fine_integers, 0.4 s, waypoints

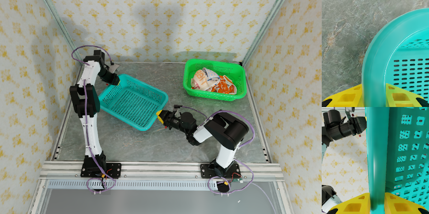R 268 14 109, 51 85 -14, -7 -12 -99, 14. L 508 281 77, 18 -34 -92, -49 -85 21, 17. Camera -168 2 956, 50 0 -87, 0 -100 0
26838,1392,10924,-16661,4578,-4073,1394,50761,28098,7719,27424,-6819,3799,1684

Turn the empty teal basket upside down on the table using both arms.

26627,1300,12457,-16847,3923,-4742,0,50421,27840,10091,26934,-6813,4970,1180
